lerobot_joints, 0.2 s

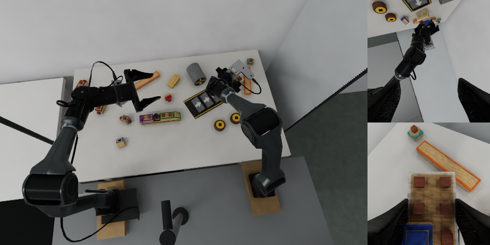R joints 21 119 -81 -46 55 105, 473 -268 76, 41 -47 -79, -83 -55 -10, 63. L joints -10 85 -66 -76 61 -67, 333 77 308, 31 -90 -32, 94 23 27, 81. Camera -46 -5 908, 37 -2 -93, -9 -100 -2
{"right_j1.pos": 21.2, "right_j2.pos": 119.3, "right_j3.pos": -80.6, "right_j4.pos": -45.7, "right_j5.pos": 54.8, "right_j6.pos": 104.9, "right_grip.pos": 67, "left_j1.pos": -10.1, "left_j2.pos": 84.6, "left_j3.pos": -66.5, "left_j4.pos": -76.2, "left_j5.pos": 61.4, "left_j6.pos": -66.8, "left_grip.pos": 86}

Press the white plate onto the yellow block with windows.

{"right_j1.pos": 20.3, "right_j2.pos": 117.8, "right_j3.pos": -77.9, "right_j4.pos": -46.2, "right_j5.pos": 52.8, "right_j6.pos": 106.1, "right_grip.pos": 23, "left_j1.pos": -10.1, "left_j2.pos": 84.6, "left_j3.pos": -66.5, "left_j4.pos": -76.2, "left_j5.pos": 61.4, "left_j6.pos": -66.8, "left_grip.pos": 86}
